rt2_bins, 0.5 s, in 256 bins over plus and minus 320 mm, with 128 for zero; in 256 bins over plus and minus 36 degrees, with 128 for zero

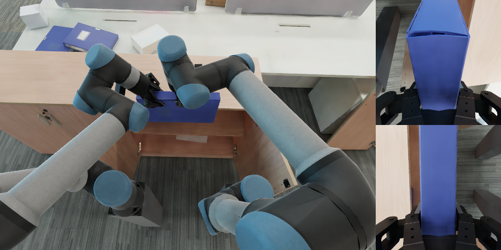R 329 17 736, 15 -10 -98, -99 0 -15, 37. L 330 104 733, 12 -53 -84, 99 0 14, 38. Camera -150 2 1402, 48 -1 -88, 2 -100 2

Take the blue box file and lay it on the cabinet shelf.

0 128 128 128 128 128 128 255 128 128 128 128 128 128 23
